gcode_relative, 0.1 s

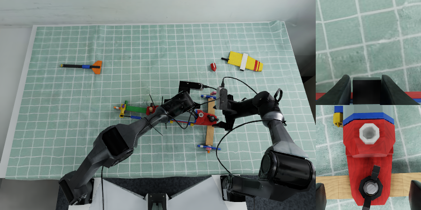R 268 -244 99, 8 49 -87, 99 -16 0, 74. L 333 -111 67, 30 -9 -95, -17 -98 4, 25. Camera 6 0 928, 36 -1 -93, -2 -100 0

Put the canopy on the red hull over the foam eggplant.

T1 G91 G1 X0.0 Y0.0 Z0.0 A0.0 B0.0 C0.0 S74.7
T2 G91 G1 X-0.5 Y-0.3 Z-0.3 A0.0 B0.0 C0.0 S44.8
